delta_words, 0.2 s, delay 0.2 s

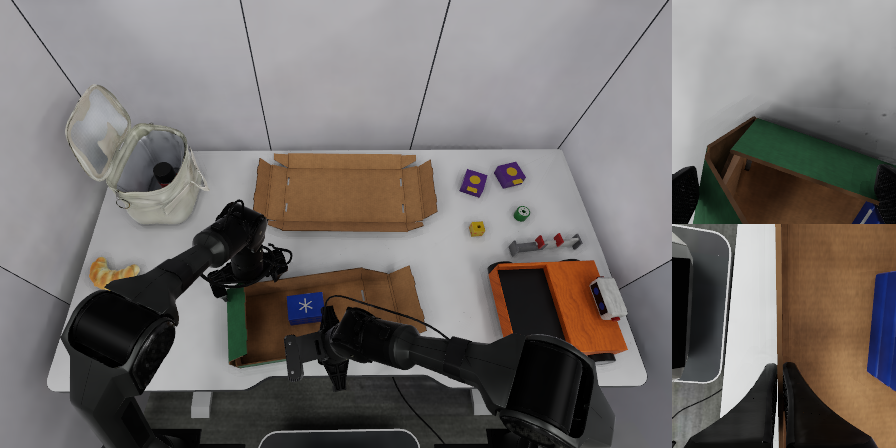R -21 806 165, -23 97 8, -15 -12 98, 3. L -174 790 296, -12 99 -10, 88 15 45, 99. Camera 856, 0 87 49, 100 0 0

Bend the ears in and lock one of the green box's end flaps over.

R right 14 down 21 near 16 tipnear 3 tipright 4 close 3 L right 18 up 4 away 4 tipaway 4 cw 1 tipleft 6 open 1
